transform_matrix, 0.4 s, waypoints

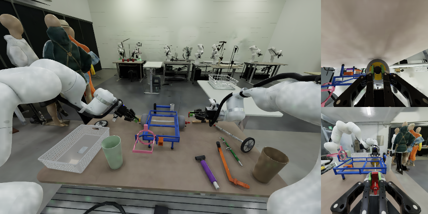R 643 -209 127, 2 100 0, 100 -2 0, 19. L 648 193 49, -1 -76 -65, 100 0 -1, 23. Camera -102 -27 571, 88 4 -47, 6 -100 1
right matrix: 0.002 1.000 0.022 0.643 0.000 -0.022 1.000 -0.209 1.000 -0.002 -0.001 0.127; gripper: 0.019
left matrix: -0.004 1.000 -0.009 0.648 0.652 -0.004 -0.758 0.193 -0.758 -0.009 -0.652 0.049; gripper: 0.023

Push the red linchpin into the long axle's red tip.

right matrix: 0.011 1.000 0.019 0.642 0.009 -0.019 1.000 -0.208 1.000 -0.011 -0.010 0.124; gripper: 0.000
left matrix: -0.005 1.000 -0.012 0.647 0.657 -0.006 -0.753 0.194 -0.753 -0.011 -0.657 0.043; gripper: 0.000
